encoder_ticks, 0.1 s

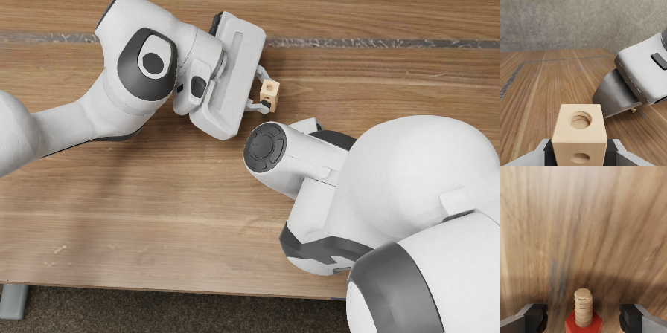R joints 18 33 -1 -127 -52 146 9, 488 -146 16, 9 -45 -89, 98 17 1, 56. L joints 36 77 -62 -92 4 132 146, 626 -26 98, -22 -84 -50, -97 25 0, 27. Camera 152 -1 1013, 36 0 -93, 0 -100 0
2248,2425,2034,599,1451,3705,2154,56,2454,2926,1340,999,2088,3551,3711,27

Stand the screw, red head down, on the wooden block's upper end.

2244,2423,2040,599,1457,3698,2146,16,2454,2926,1340,999,2088,3551,3711,17
